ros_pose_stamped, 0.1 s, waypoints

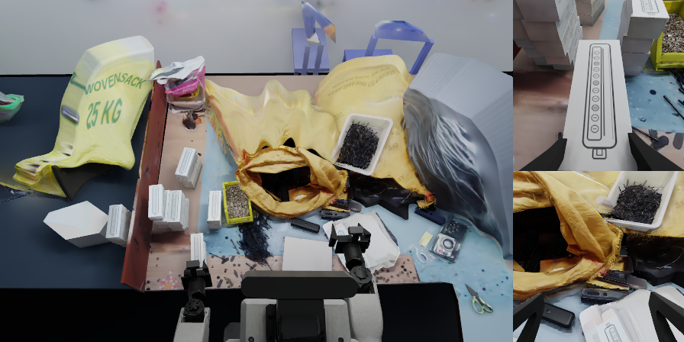R 447 -247 235, 94 0 -34, 1 -100 1, 89. L 350 295 112, 87 11 -48, 12 -99 -1, 41. Camera 55 57 1388, 47 1 -88, 0 -100 -1
right_pose: {position: {x: 0.4471, y: -0.2469, z: 0.2347}, orientation: {x: 0.819, y: 0.005, z: 0.573, w: 0.001}}
right_gripper: {position: 0.0890}
left_pose: {position: {x: 0.3501, y: 0.2948, z: 0.1119}, orientation: {x: -0.859, y: -0.049, z: -0.509, w: 0.034}}
left_gripper: {position: 0.0412}

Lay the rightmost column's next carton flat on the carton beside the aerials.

left_pose: {position: {x: 0.3486, y: 0.2985, z: 0.0929}, orientation: {x: -0.858, y: -0.033, z: -0.512, w: 0.022}}
left_gripper: {position: 0.0343}
